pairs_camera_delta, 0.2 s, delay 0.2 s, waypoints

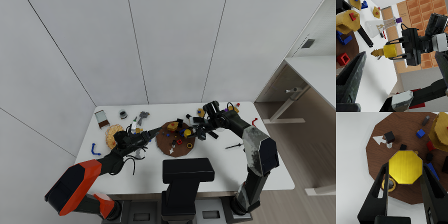R 107 112 763, -75 39 54, -4 -84 55, 33. L -47 96 716, 83 -40 39, 23 -40 -89, 80. Camera 831, -2 -62 -79

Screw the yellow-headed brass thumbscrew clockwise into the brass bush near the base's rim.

R: position x=+16 y=+22 z=+20 rotation rx=-2.1 ry=-6.0 rz=-15.2 grip=-33 | L: position x=-14 y=+10 z=+0 rotation rx=+13.0 ry=-6.6 rz=+8.4 grip=+9
